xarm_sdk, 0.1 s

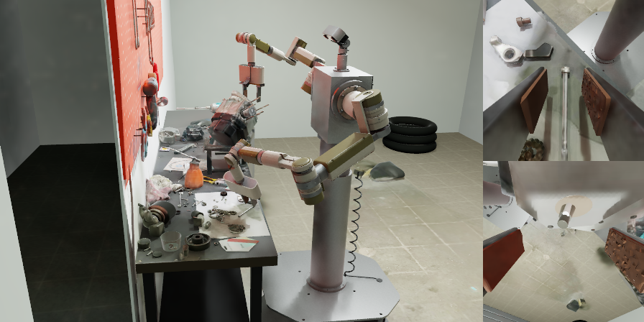R 308 -480 360, -2 -2 -100, 66 -75 0, 84. L 384 87 40, -32 -48 -82, -76 64 -8, 34. Camera 609 1837 867, -10 -93 -34, -99 11 0
right.set_servo_cartesian([308.4, -479.6, 359.7, -180.0, 1.3, 41.4])
right.set_gripper_position(850)
left.set_servo_cartesian([383.8, 86.6, 39.6, -174.2, -35.0, -133.4])
left.set_gripper_position(339)

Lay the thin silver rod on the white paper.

right.set_servo_cartesian([308.4, -479.6, 359.7, -180.0, 1.4, 41.3])
left.set_servo_cartesian([384.6, 86.8, 52.2, -174.4, -34.9, -133.2])
left.set_gripper_position(332)
